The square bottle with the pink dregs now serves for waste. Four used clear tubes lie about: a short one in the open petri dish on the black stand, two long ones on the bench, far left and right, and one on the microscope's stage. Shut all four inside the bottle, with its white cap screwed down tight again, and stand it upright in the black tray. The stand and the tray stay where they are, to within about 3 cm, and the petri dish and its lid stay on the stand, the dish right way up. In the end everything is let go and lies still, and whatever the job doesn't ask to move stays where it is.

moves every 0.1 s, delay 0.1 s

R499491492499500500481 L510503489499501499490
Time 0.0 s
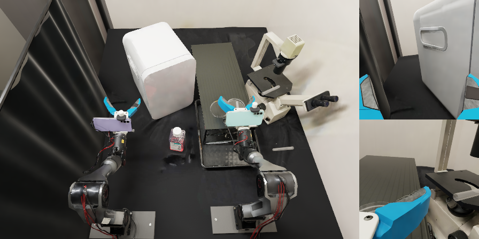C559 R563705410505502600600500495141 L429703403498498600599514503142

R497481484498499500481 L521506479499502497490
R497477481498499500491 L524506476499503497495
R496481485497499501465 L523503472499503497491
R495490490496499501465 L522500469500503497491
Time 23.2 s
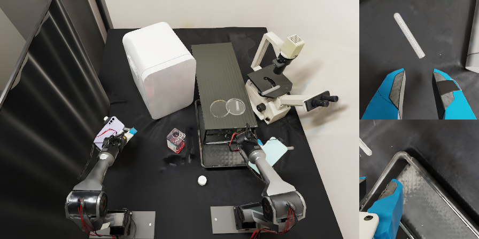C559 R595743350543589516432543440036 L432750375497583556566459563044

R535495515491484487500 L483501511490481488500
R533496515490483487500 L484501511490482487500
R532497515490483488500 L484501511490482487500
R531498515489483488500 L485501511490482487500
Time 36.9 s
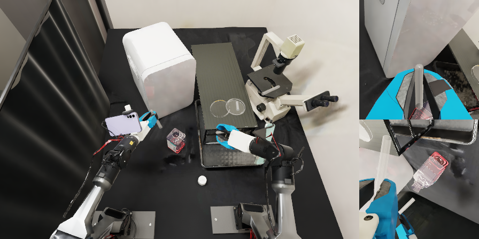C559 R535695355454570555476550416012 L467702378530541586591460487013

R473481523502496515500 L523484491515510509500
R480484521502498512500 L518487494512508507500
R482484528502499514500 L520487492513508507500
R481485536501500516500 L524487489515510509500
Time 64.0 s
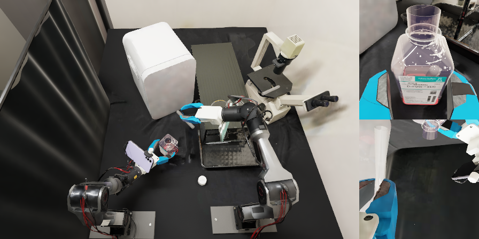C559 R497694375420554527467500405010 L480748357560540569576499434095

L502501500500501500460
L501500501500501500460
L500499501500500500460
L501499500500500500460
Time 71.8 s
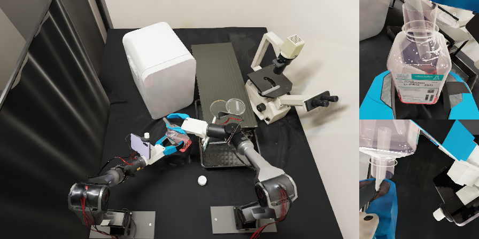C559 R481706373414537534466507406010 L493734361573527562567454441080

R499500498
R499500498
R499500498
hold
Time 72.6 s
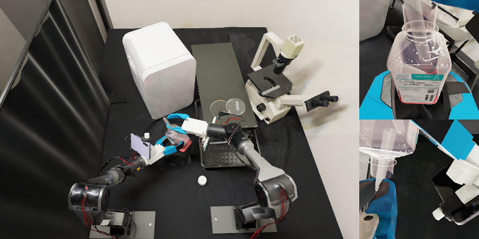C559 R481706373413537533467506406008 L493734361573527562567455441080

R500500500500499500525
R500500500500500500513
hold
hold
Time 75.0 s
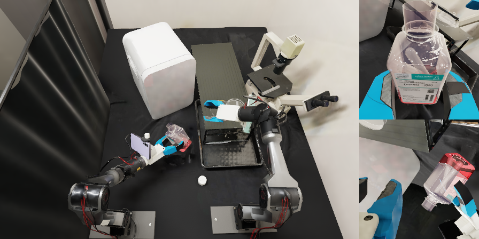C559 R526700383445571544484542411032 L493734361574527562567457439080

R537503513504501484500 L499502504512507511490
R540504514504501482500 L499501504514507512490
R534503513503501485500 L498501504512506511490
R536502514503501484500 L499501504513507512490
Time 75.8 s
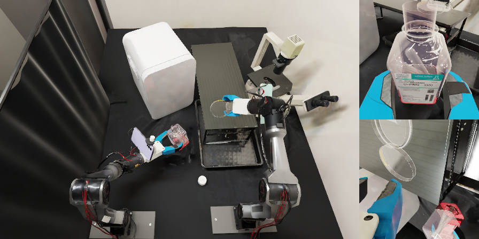C559 R549699391473582551500553415032 L492735364577529557562489422080

R530500515503500484500 L498503505512506511490
R532500517503500483500 L497504506512506512490
R534500519503499482500 L497505506513507513490
R527499517502499485500 L496505506511506511490
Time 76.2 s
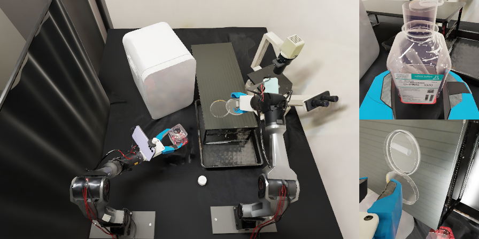C559 R560699395488584553510554416032 L492735365578530555556506417080

R531499519502499483500 L495507506512506512490
R534498521502499481500 L494508507513507513490
R528499517501499484500 L495506506512506512490
R530499518501499483500 L495506507513507513490
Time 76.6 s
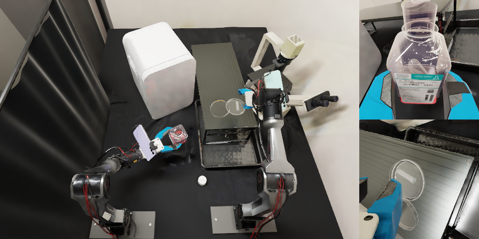C559 R571699401503584554521553417032 L492735367579531552547523415080

R533500521500499481500 L495507508514507514490
R527500518500499484500 L494508508511506512490
R530501518499499482500 L494507506507503508490
R533502520499499480500 L494507504503501505490
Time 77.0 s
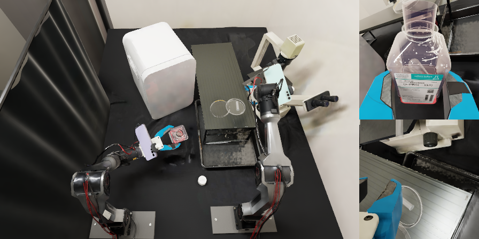C559 R580699406518582554531547417032 L492736368580533550537538415080

R527501517499499484500 L495506503502499504490
R527501517499500484500 L496505504501499503490
R526501518499499484500 L496505503501499503490
R525500518499499485500 L496504503
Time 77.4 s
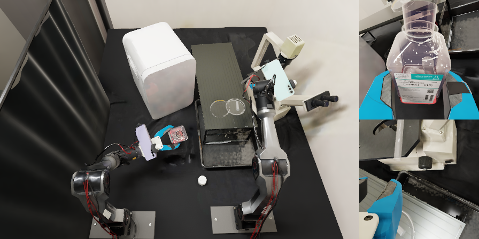C559 R590701410532579551538539416032 L491736368580534550536540415080

R518500514499499489500 L497502502
R514498513500499490500 L499501502
R513498512500499491500
R512498512500499491500
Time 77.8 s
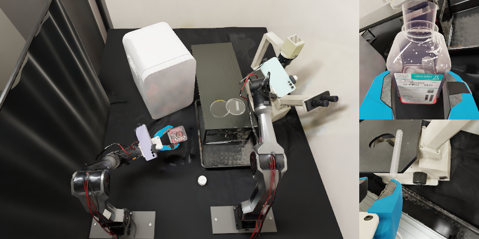C559 R596702413542576549543531415032 L491737369579535550535541416080

R511498511500499492500
R509498510500499493500
R508497510500498493500
R508497510500498493500
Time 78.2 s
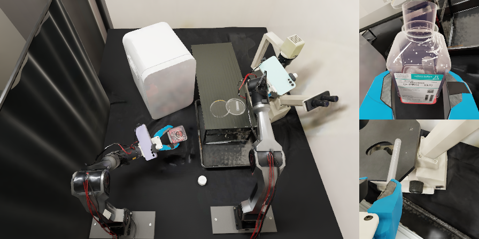C559 R600703415547574548545527415032 L490737369579535550536541416080

R507498510500498493500
R505497509501499495500
R502497507501499497500
R500496507502499498500
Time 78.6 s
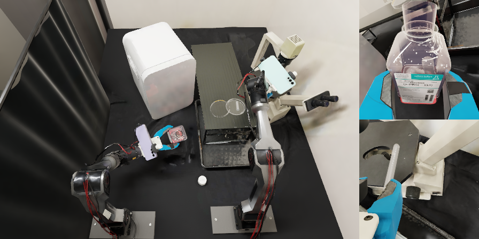C559 R602704416550573547546523414032 L490737369579535551536541416080

R499496506502498498500
R499496506
R499497506
R499497504
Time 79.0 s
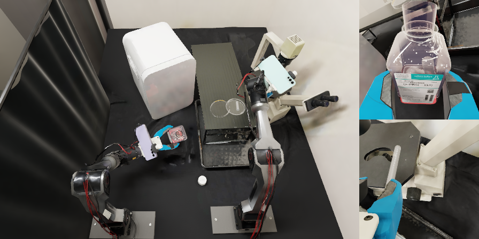C559 R602703417551572548547523415032 L490737369579535551536541416080

R499499503
hold
hold
hold
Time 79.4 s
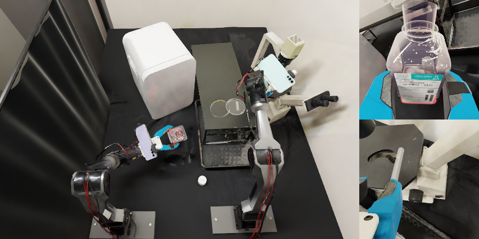C559 R602702418551571549548524416033 L490737369579535551536541416080

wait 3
R504509502498502500500
R508518504497504501500
R508522504496504501500
R507522502496504502500
R507519499497504502500
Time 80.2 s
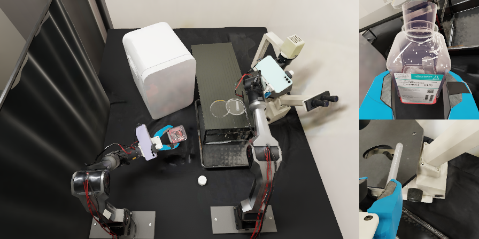C559 R602708420551572546548520415033 L490737369579535551536541416080

R507516498497505502500
R507510497498504502500
R506506497499504502500
R505502496500503501495
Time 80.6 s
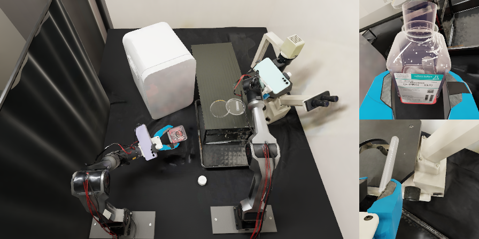C559 R603713421551574543547518414033 L490737369579535551536541416080

R504501496500503501495
R504501496500503502493
R504500496500503501495
R504501496500503501489
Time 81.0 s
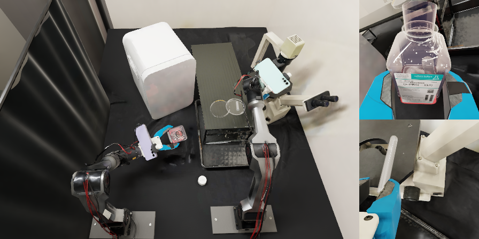C559 R603714421551574543546518413025 L490737369579535551536541416080

R504501496500502501491
R504501496500502501488
R503501497500502501492
R502500497500501500495
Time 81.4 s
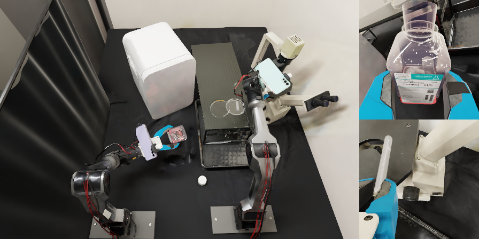C559 R604714420552574543545519413013 L490737369579535551536541416080

R501500498499500500495
R501500498499500500495
R501490498501500500504
R500481498503499500500
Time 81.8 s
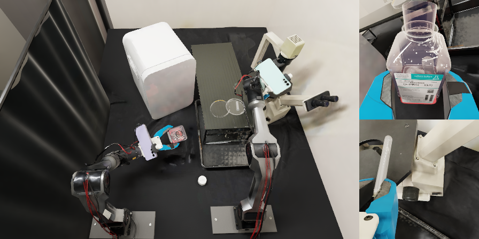C559 R604714420552574542544519412013 L490737369579535551536541416080

R496467496506497499500
R491455497509495498500
R491464499507495498500
R492478503505496498500
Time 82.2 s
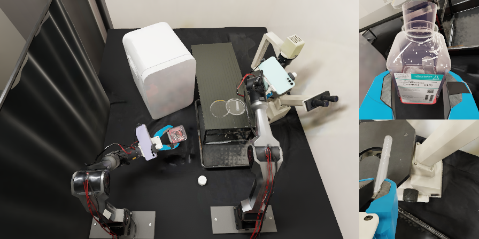C559 R605706417552572545544523413013 L490737369579535551536541416080

R494490506502496498500
R494495506501497498500
R494495507502497499500
R494495507502497499500
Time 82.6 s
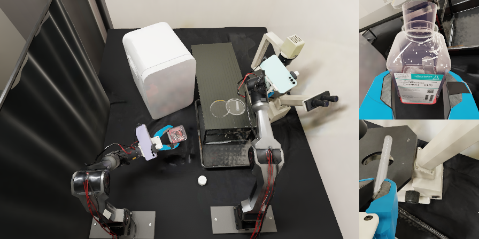C559 R605703417552571547545524414013 L490737369579535551536541416080

R495496506502497499500
R497497504
R499498502
R500497500
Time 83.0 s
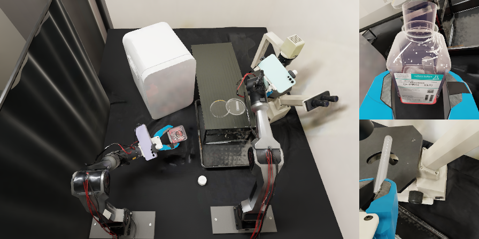C559 R603702418551570549547524415013 L490737369579535551536541416080

R500497499
R500498499
hold
hold
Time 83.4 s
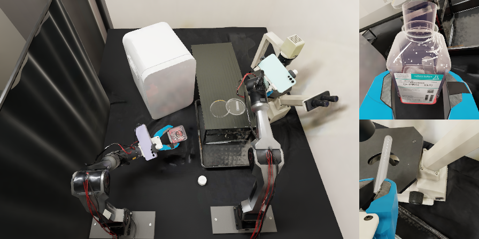C559 R603702418552570550548525416013 L490737369579535551536541416080

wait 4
R488498492501499506500
R475497484501498512500
R469496480502497515500
R465496478502497517500
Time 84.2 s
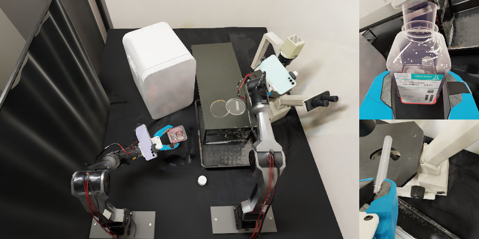C559 R599700415546572551547529417013 L490737369579535551536541416080

R463497476501497518500
R465498478501497517500
R464499477501497517500
R462499475500497518500
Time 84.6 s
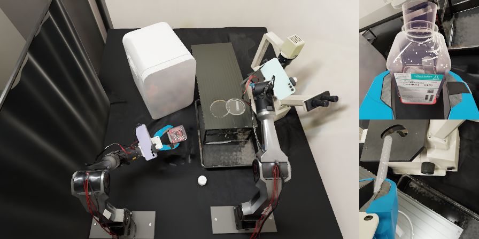C559 R587697409531577555544540420013 L490737369579535551536541416080

R465499477500498517500
R464497477500498518500
R464498476500499519500
R465498476499499518500
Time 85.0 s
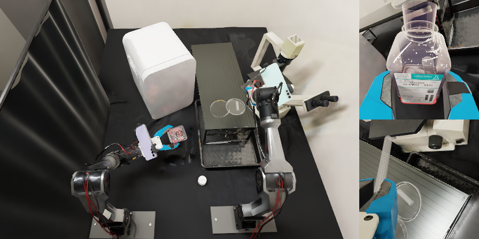C559 R575695402515580558539549422013 L490737369579535551536541416080

R464498476499499518500
R462497476499498519500
R463497476499498519500
R462496476498498519500
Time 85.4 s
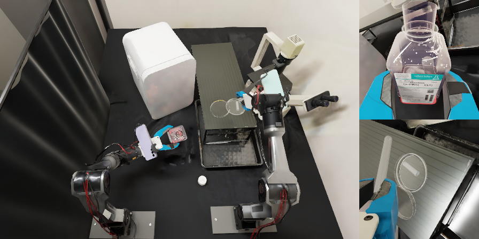C559 R564693394499581559531557424013 L490737369579535551536541416080

R460495476498498519500
R461495476498498519500
R460496475497498519500
R460495475496498519500
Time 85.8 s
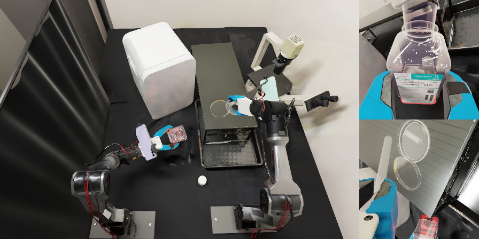C559 R552690387482579559522562424013 L490737369579535551536541416080

R461495476496497519500
R460495475496497519500
R459495474495496519500
R461494475495497518500
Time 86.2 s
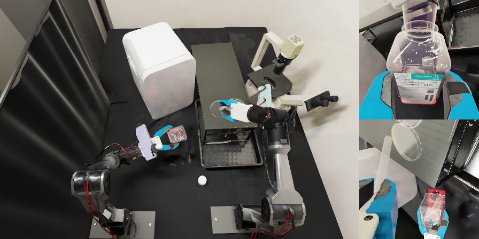C559 R540688380466575557513563424013 L490737369579535551536541416080

R460494475495496519500
R458494473494496519500
R461494475494496518500
R461494475493496519500
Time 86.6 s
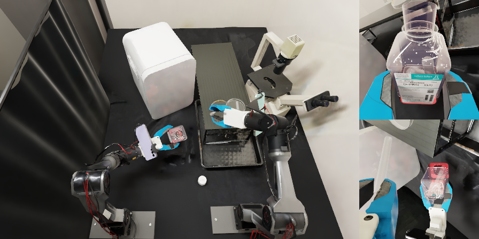C559 R529687372451570552504562421013 L490737369579535551536541416080

R460494473493496520500
R464495477493496518500
R464495477492496518500
R463494476491496519500
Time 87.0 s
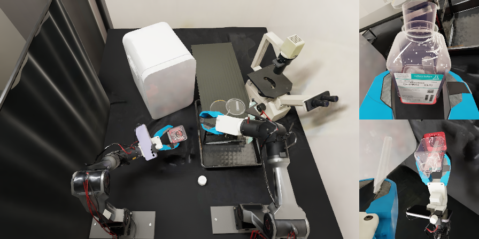C559 R517687364437563545497556417013 L490737369579535551536541416080

R470495481493497516500
R473496482492498515500
R474497483492498515500
R474498483491498515500
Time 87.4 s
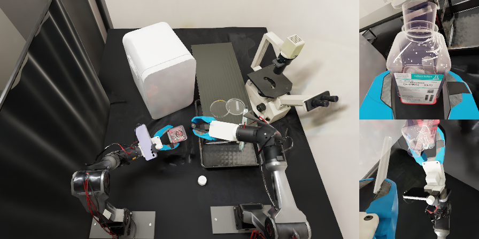C559 R508687357427556539491548413013 L490737369579535551536541416080

R475498483491498515500
R479500487492499513500
R482502491493499511500
R487505498495499508500
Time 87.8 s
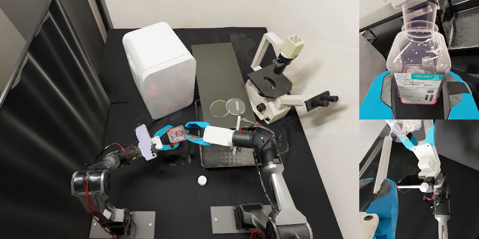C559 R502690352420550533487539409013 L490737369579535551536541416080

R491506503498499505500
R493508506499499503500
R494512508499500503500
R492520512498500503500
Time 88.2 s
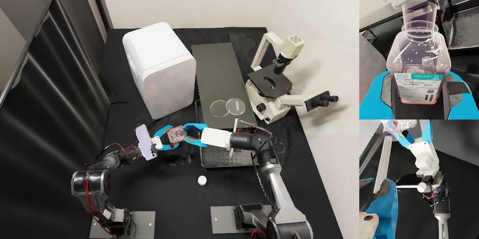C559 R500692352418548532486537408013 L490737369579535551536541416080

R491527515498500503500
R491529516498499502500
R492526514
R493521512
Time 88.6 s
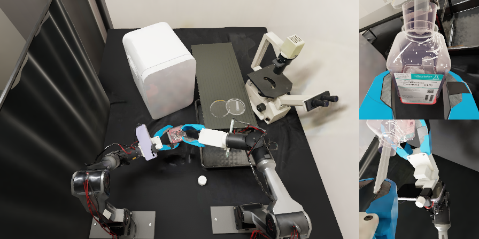C559 R498701356418548531486537408013 L490737369579535551536541416080

R494513508499500503500
R495510506498500503500
R495509506498500503500
R495509506498500503500
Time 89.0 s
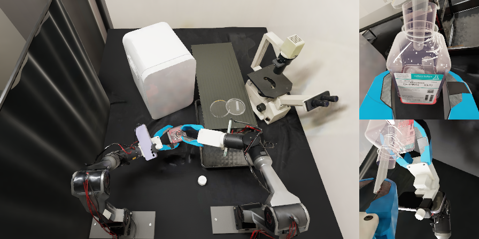C559 R497706359418547532486537408013 L490737369579535551536541416080

R495509505
R495509505
R495508505
R495508505
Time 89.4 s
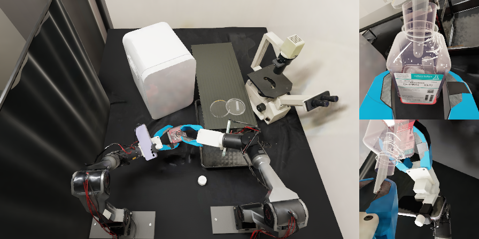C559 R497709360418547532485537408013 L490737369579535551536541416080

R495506504
R496504502
R496502501
R496500501498499502500
